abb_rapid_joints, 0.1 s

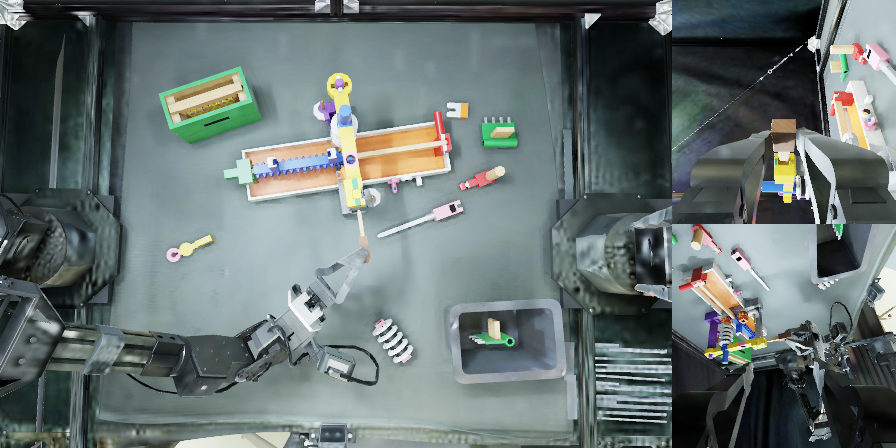R joints 0 -63 31 0 77 11, -4 -301 330, -1 68 -73, -99 12 12, 53. L joints -24 28 24 111 73 -55, -8 -38 152, 63 -77 0, 0 0 -100, 17. Camera -5 -7 717, 7 1 -100, 1 -100 0
T_ROB_R: MoveAbsJ [-0.2,-63.0,31.3,0.3,77.1,10.9], vmax, fine, tool0;
T_ROB_R: g_MoveTo 53.4;
T_ROB_L: MoveAbsJ [-24.3,27.5,24.1,110.8,73.4,-54.8], vmax, fine, tool0;
T_ROB_L: g_MoveTo 17.2;

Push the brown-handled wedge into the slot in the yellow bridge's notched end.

T_ROB_R: g_MoveTo 54.2;
T_ROB_L: MoveAbsJ [-23.8,27.1,24.6,111.3,73.3,-55.0], vmax, fine, tool0;
T_ROB_L: g_MoveTo 0.0;
